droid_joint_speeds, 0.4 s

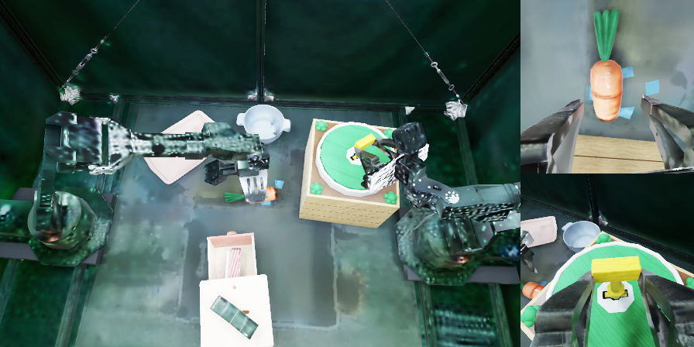R joints 5 -46 60 -74 58 96, 149 -240 255, 76 54 -36, 57 -82 -2, 43. L joints 15 30 -10 0 69 -177, 117 -2 74, 1 1 -100, 99 17 1, 59. Camera -232 -27 927, 41 2 -91, 5 -100 1

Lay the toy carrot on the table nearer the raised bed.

[0.00, 0.02, 0.04, -0.04, -0.01, 0.07, 1.00, 0.00, 0.00, 0.00, 0.00, 0.00, 0.00, 0.06]
